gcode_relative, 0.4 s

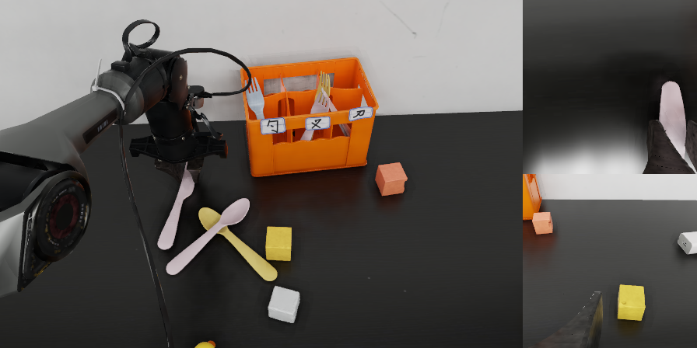R 170 -317 126, 92 -11 -38, -10 -99 5, 100. L 491 174 21, 13 -1 -99, -7 -100 0, 21. Camera 18 38 558, 66 2 -75, -1 -100 -4

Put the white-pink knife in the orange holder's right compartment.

T2 G91 G1 X-30.9 Y-26.0 Z63.9 A-7.6 B-13.0 C-3.5 S16.5
